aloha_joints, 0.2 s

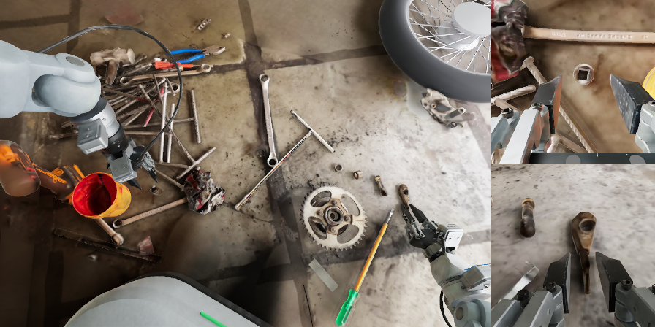R joints -58 64 16 40 17 22 -34, 481 -309 10, 75 43 -50, 50 -87 0, 24. L joints 27 -20 58 -83 15 -30 44, 201 363 77, -27 -32 -91, -77 64 0, 43. Camera 192 64 704, 27 14 -95, 45 -89 0
[0.475, -0.345, 1.004, -1.446, 0.267, -0.532, 0.770, 0.42, -1.013, 1.116, 0.271, 0.703, 0.296, 0.388, -0.587, 0.24]

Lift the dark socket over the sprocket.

[0.487, -0.378, 1.010, -1.407, 0.282, -0.534, 0.747, 0.43, -1.073, 1.085, 0.287, 0.811, 0.311, 0.341, -0.577, 0.25]
